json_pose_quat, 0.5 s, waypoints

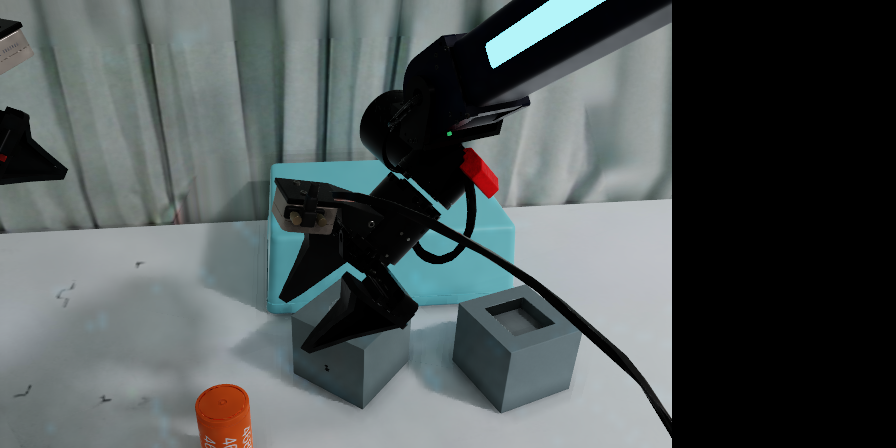R 349 34 147, -18 69 -70, -97 -25 1, 74. L 445 268 255, 56 -51 -66, 66 75 -2, 53. Camera -83 39 470, 88 -7 -48, -8 -100 0
{"right": {"position": [0.349, 0.034, 0.147], "rotation": [0.235, -0.726, 0.567, 0.310], "gripper": 0.074}, "left": {"position": [0.445, 0.268, 0.255], "rotation": [0.384, 0.315, 0.854, -0.156], "gripper": 0.053}}

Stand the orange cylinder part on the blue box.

{"right": {"position": [0.320, 0.105, 0.141], "rotation": [0.219, -0.756, 0.530, 0.315]}, "left": {"gripper": 0.052}}
